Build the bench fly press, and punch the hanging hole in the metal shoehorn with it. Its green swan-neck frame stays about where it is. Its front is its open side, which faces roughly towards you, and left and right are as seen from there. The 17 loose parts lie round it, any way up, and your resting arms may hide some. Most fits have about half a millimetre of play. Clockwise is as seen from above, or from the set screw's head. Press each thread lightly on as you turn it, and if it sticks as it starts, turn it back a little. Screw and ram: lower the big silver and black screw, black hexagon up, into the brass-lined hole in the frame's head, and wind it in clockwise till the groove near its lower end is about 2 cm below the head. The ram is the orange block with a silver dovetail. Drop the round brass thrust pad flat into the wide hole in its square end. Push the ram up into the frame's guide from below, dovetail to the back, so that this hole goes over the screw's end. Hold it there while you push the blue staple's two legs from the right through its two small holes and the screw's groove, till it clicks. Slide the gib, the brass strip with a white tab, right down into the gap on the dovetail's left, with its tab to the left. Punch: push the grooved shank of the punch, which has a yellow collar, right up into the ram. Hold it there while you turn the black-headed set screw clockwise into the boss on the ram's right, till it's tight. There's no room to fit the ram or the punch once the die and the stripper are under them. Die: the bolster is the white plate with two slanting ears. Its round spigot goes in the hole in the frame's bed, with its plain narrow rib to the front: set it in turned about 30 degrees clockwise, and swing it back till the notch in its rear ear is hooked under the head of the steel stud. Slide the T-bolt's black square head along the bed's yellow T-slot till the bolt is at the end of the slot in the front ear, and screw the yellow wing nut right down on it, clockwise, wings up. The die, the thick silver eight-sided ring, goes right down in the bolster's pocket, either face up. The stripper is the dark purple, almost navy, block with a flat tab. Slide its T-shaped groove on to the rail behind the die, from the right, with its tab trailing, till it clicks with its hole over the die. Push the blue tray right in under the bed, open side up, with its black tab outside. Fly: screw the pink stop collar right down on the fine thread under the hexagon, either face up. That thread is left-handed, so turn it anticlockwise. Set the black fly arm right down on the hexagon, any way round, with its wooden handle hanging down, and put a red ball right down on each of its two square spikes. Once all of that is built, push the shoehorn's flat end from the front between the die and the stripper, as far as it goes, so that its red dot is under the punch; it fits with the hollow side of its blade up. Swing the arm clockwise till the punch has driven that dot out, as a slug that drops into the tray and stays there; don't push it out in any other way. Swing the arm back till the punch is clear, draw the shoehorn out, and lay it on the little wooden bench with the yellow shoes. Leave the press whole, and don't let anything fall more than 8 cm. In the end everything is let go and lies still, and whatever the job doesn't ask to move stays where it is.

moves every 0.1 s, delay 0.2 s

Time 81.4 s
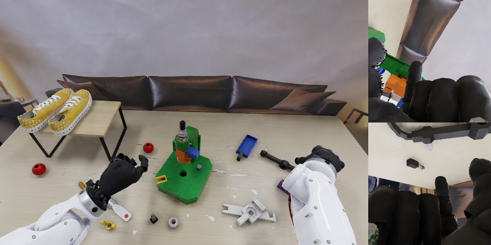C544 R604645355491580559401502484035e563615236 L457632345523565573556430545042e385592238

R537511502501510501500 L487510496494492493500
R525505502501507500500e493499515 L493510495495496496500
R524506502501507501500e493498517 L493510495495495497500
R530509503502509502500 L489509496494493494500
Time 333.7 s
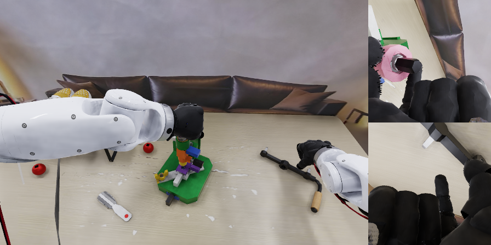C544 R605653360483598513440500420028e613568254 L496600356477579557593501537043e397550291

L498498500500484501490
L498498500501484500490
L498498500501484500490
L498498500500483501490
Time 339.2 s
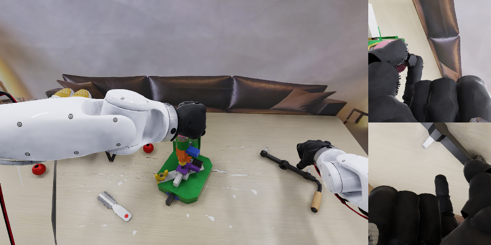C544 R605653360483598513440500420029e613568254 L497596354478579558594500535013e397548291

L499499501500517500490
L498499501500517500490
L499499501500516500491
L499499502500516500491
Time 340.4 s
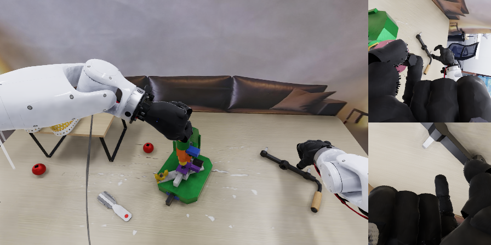C544 R605653360483598513440500420029e613568254 L496596354524579557593499463013e396543290

L500501502500517500491
L500501502500517500491
L501500502500510500491
L501500502
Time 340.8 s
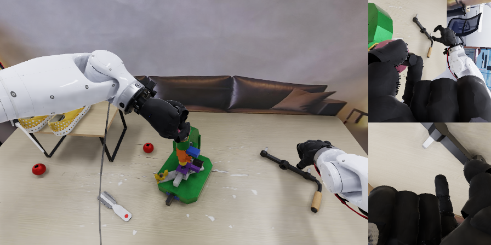C544 R605653360483598513440500420029e613568254 L496597354539579548578499438013e404542295

hold
L501498501
L501498501
L501498501
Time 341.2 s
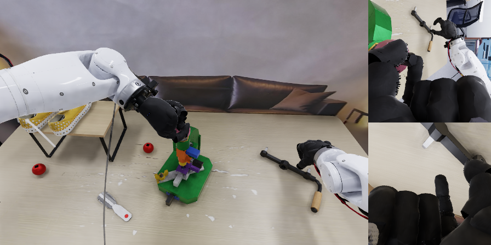C544 R605653360483598513440500420029e613568254 L496597354541579545575499434013e407543297

L501498501
L501498501
L501498501501500500524
L501498501501500500524
L500499500501500500514
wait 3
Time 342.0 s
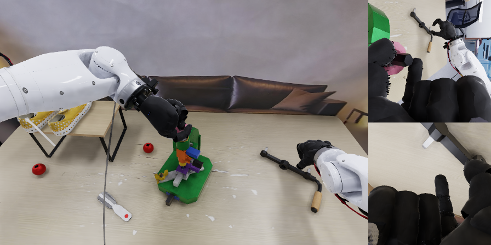C544 R605653360483598513440500420029e613568254 L496597354542578546575500434029e407542297

hold
L500498500500493501500
L500495500500485501500
L500491498500484500500
L500491496500484500500
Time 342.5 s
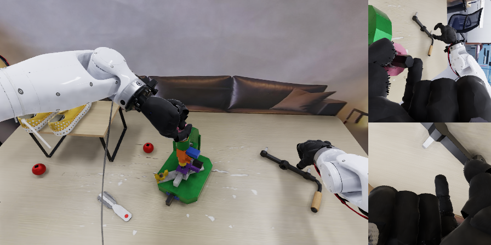C544 R605653360483598513440500420029e613568254 L496596355537579550580501440029e405542296

L501494497500484500500
L501497496500484500500
L501499496500483500500
L501500496500484500500
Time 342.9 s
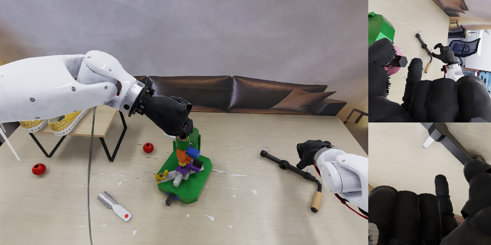C544 R605653360483598513440500420029e613568254 L496594355525579557591501459029e398540292

L502501495500484500500
L502501496500483500500
L502501495499484499500
L502501496499484499500
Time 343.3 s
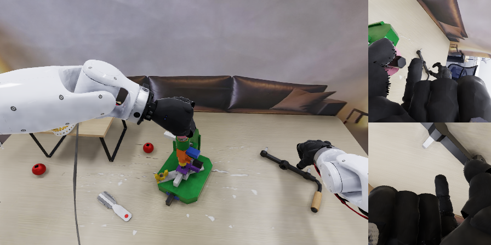C544 R605653360483598513440500420029e613568254 L496593355509578562599501485029e393541288

L501501497500484500500
L502501496500484500500
L504501495499484500500
L505501496499484500500
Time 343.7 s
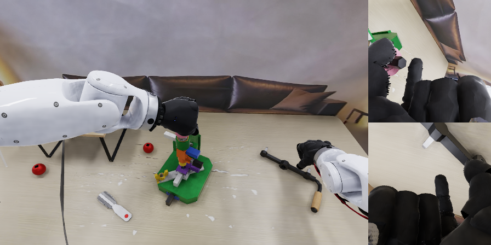C544 R605653360483598513440500420029e613568254 L495593355491578562599501514029e393544288

L505500496500484500500
L504501496500484500500
L505501496500485499500
L505501497500484499500
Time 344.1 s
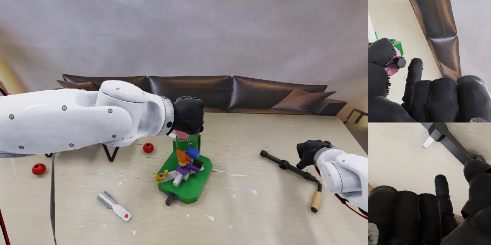C544 R605653360483598513440500420029e613568254 L495593355477578558593501536029e396546291

L504501497499484500500
L505501497499484500500
L504500499500484500500
L504501498500484500500
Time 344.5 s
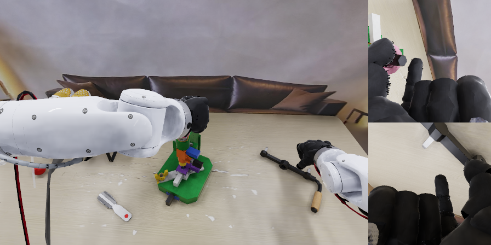C544 R605653360483598513440500420029e613568254 L495593355462578549579501561030e404548295

L504503499500483499500
L504504499499483499500
L503506499499483500500
L503507500500483500500
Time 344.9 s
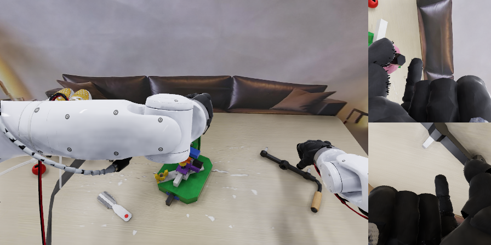C544 R605653360483598513440500420029e613568254 L496594354451578538561500579030e415550300

L503508499500491500500
L503509499
L500506500
L501504499
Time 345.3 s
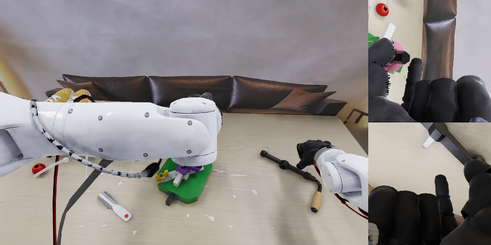C544 R605653360483598513440500420029e613568254 L496596354445578529546500589030e423552302

L501502499
L501502500
L501502500
L501502499
L501502499
L501502499
L501502499
L501502499
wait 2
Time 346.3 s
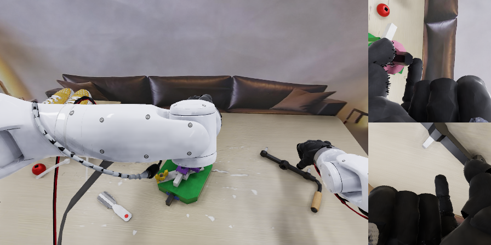C544 R605653360483598513440500420029e613568254 L496597354445578529546500589030e423553302

hold
L500500500500500500468
L500500500500500500468
L500500500500500500489
L500499500500500500489
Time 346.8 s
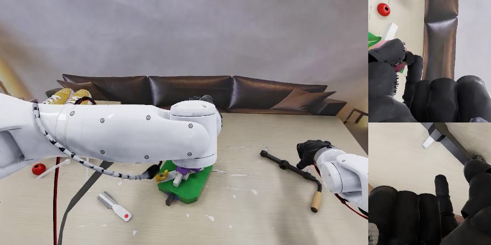C544 R605653360483598513440500420029e613568254 L496597354445578529546500589014e423553302

L500499500500500500489
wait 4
L500501500500507500490
L499502499500515499490
L498501499500517499490
L498501499500517500490
L498501499500517500490
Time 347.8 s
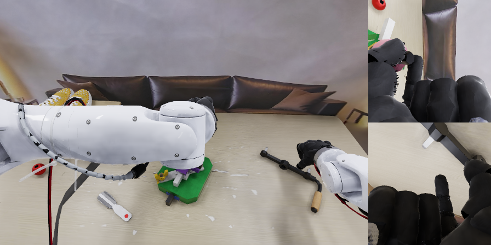C544 R605653360483598513440500420029e613568254 L497597354450579536558500581014e417552300

L498501499500517500490
L497501500500517500490
L497501500500517500490
L497501500500517500490
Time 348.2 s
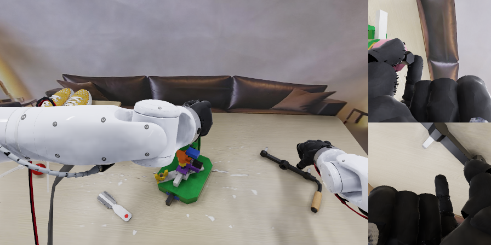C544 R605653360483598513440500420029e613568254 L497597354461579548577500564014e407550297

L497501500500517500490
L497501500500517500490
L497501501500517500490
L497501501500516500490
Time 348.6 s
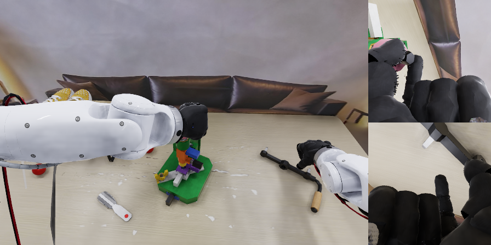C544 R605653360483598513440500420029e613568254 L497598354475579556591500541014e399548292

L497501501500516500490
L497501502500517500490
L497501502500517501490
L497501502500516501490
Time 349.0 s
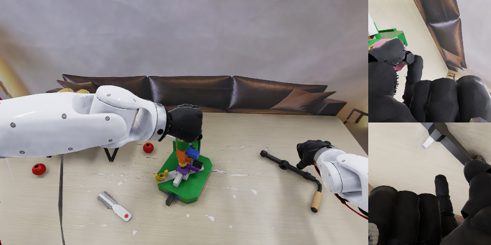C544 R605653360483598513440500420029e613568254 L497598353490579561599500517014e394546289

L497501502500516500490
L497501502500517500490
L497501502499517500490
L498501502500516500490
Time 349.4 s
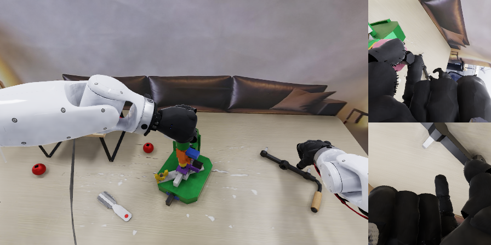C544 R605653360483598513440500420029e613568254 L497598353506578562600500491014e393544288

L499501502500516500490
L499501502500517500490
L499501503500517500490
L499501503500517501490
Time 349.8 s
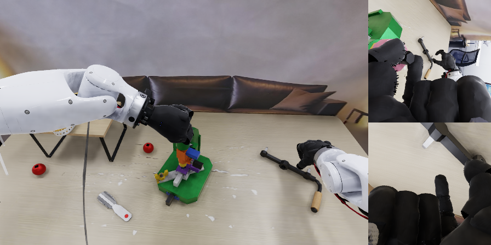C544 R605653360483598513440500420029e613568254 L496598353521579558594500466014e396543290

L499501502500517501490
L499501503500517500490
L499501503500517500490
L499501503500509500490
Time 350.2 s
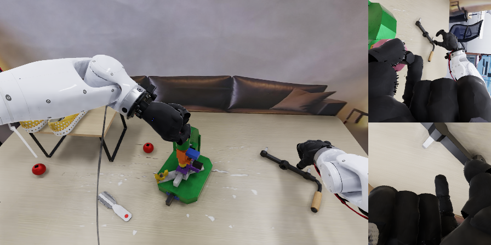C544 R605653360483598513440500420029e613568254 L496599353535579550582500443014e402542294

L500501503
hold
hold
hold
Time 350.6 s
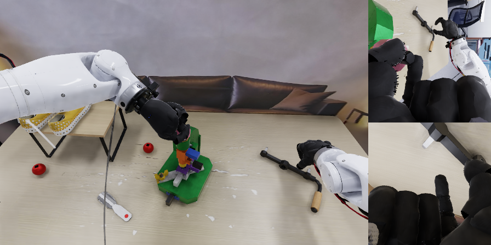C544 R605653360483598513440500420029e613568254 L496599354541579546575500434014e407542297

L499500501501500500522
L499500501501500500522
L499500501500500500514
hold
hold
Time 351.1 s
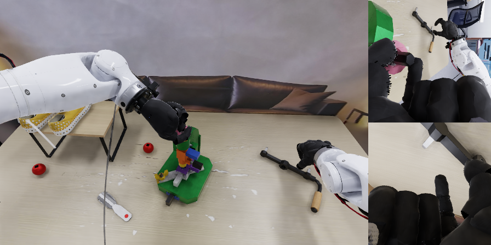C544 R605653360483598513440500420029e613568254 L496599354541579546575500434029e407542297

hold
hold
L500497499501492500500
L500494500501484500500
L498491498500482500500
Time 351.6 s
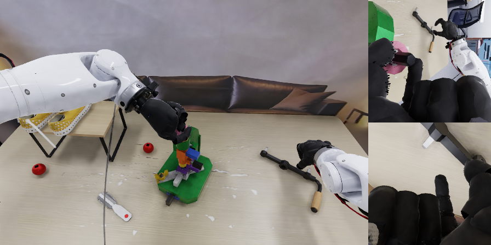C544 R605653360483598513440500420029e613568254 L496599355539579547577500436030e406542297

L499490496500483500500
L500493496501483500500
L501497497501482500500
L501499496500482500500
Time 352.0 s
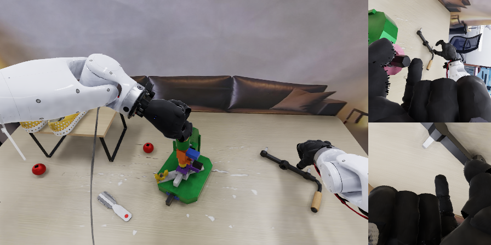C544 R605653360483598513440500420029e613568254 L496596355525579557591501459030e398541292

L500500496500483499500
L500500496500483499500
L500500496499482500500
L501500496500482500500
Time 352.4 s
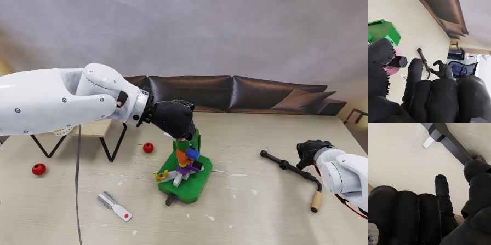C544 R605653360483598513440500420029e613568254 L496596355511578562598501482030e394542289

L502500497500483500500
L502500496500483500500
L503499496500483500500
L503501495500483500500
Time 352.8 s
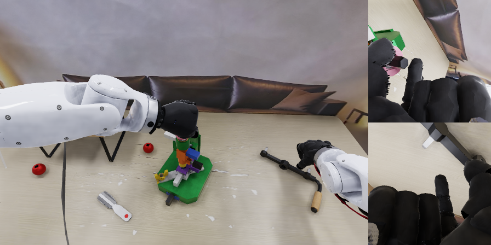C544 R605653360483598513440500420029e613568254 L495596355494579562600501510030e393544288

L503503497500483500500
L504505497500483500500
L504506497500483499500
L503506496500491499500
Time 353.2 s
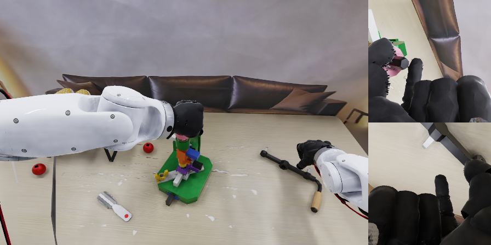C544 R605653360483598513440500420029e613568254 L495596355477578558593501536030e396546291

L503507497
L500504500
L500503499
hold
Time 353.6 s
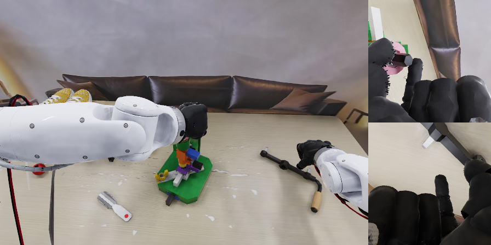C544 R605653360483598513440500420029e613568254 L496598354469578554587500550030e401549293

hold
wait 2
L500501500500500500467
L500500500500500500467
L500500500500500500490
